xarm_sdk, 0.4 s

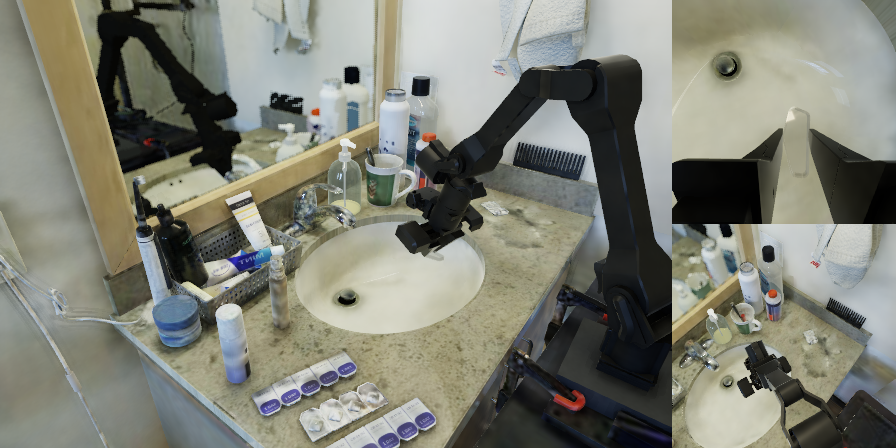R 378 -158 -3, 31 -10 -95, -34 -94 -1, 20. Camera 37 577 524, 54 -67 -51, -78 -62 -1
arm.set_servo_cartesian([378.1, -158.1, -3.0, -179.7, -18.8, -19.7])
arm.set_gripper_position(196)

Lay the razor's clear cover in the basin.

arm.set_servo_cartesian([416.5, -76.5, -87.1, -180.0, -16.0, -9.8])
arm.set_gripper_position(101)
